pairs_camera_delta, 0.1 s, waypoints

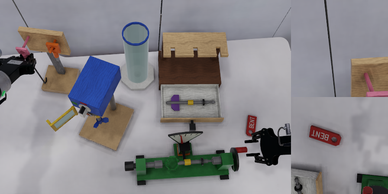R 276 133 817, -50 20 84, 7 98 -19, 27. L -310 -102 817, 12 -49 86, 99 14 -6, 14. Camera 914, 0 -39 -92

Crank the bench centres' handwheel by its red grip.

R: position x=+1 y=+3 z=+2 rotation rx=-0.7 ry=+0.5 rz=+0.6 grip=+1 | L: position x=-1 y=+1 z=-1 rotation rx=-0.1 ry=-0.3 rz=-0.1 grip=-14
